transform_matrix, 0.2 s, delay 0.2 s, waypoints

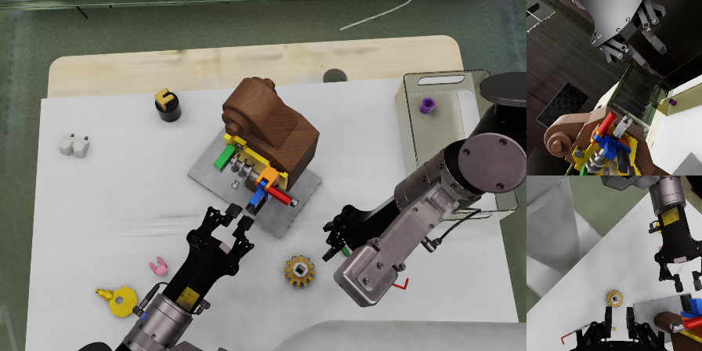R 236 -33 275, -24 49 -84, 72 67 18, 17. L 303 94 215, 81 -59 0, -35 -49 -80, 23. Camera 112 64 964, 32 -1 -95, -3 -100 0
right matrix: -0.650 0.720 -0.244 0.236 0.556 0.669 0.492 -0.033 0.518 0.184 -0.835 0.275; gripper: 0.017
left matrix: -0.473 -0.352 0.808 0.303 -0.644 -0.487 -0.589 0.094 0.601 -0.799 0.003 0.215; gripper: 0.023

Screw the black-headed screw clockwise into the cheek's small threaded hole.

right matrix: -0.646 0.721 -0.252 0.236 0.552 0.669 0.498 -0.033 0.528 0.183 -0.830 0.275
left matrix: -0.347 -0.480 0.806 0.300 -0.470 -0.654 -0.593 0.095 0.811 -0.584 0.001 0.221
